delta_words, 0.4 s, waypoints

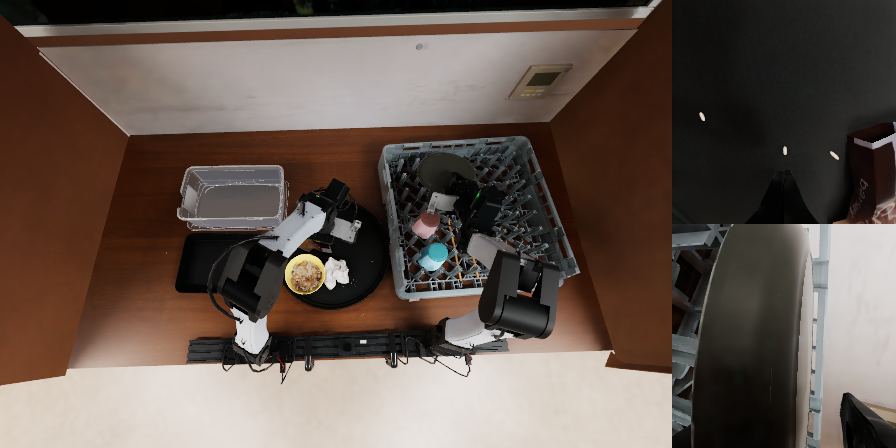R 348 774 431, -7 39 92, 3 -92 40, 53. L -38 857 303, 2 99 12, -23 12 -96, 0. Camera 895, -1 93 36, 100 1 0

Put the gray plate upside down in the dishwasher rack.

R right 4 up 10 away 4 tipnear 12 ccw 1 tipright 3 open 21 L left 6 down 16 near 10 tipnear 2 tipleft 1
